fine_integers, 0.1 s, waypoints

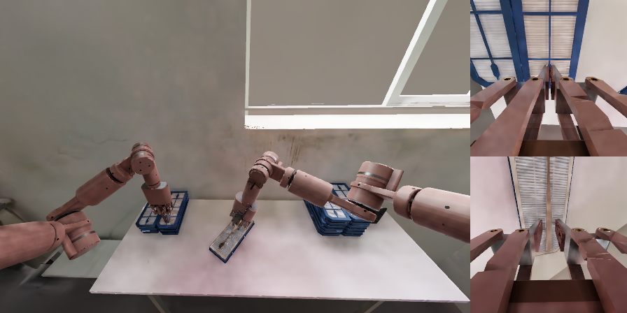R 474 3 42, 19 19 -96, 56 79 27, 20. L 484 300 70, 0 1 -100, 2 -100 -1, 2. Base. Camera 54 0 645, 85 2 -53, 1 -100 -2
47393,317,4249,9204,28517,3662,2042,48413,29975,7036,-31341,-258,-44,203,0,0,0

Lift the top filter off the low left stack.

47152,54,9485,9213,28525,3641,2188,46880,25917,9266,-31309,1546,51,0,-48,48,0
